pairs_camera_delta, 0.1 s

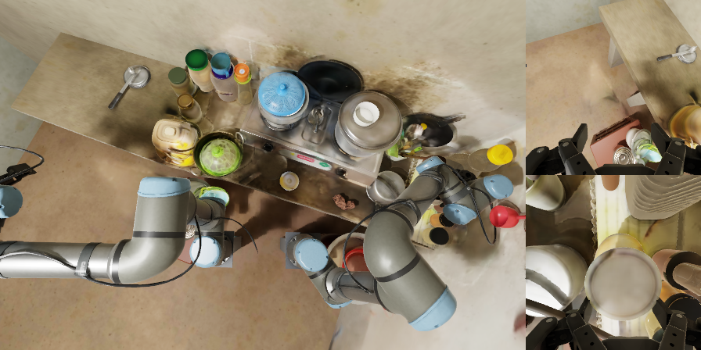R 712 108 1061, 0 23 97, 90 42 -9, 84. L -774 19 809, -18 -14 97, 71 -70 3, 88. Camera 1192, 0 -23 -97

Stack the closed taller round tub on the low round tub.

R: position x=+0 y=+1 z=+4 rotation rx=-0.1 ry=+0.0 rz=+0.0 grip=-9 | L: position x=+0 y=+0 z=+0
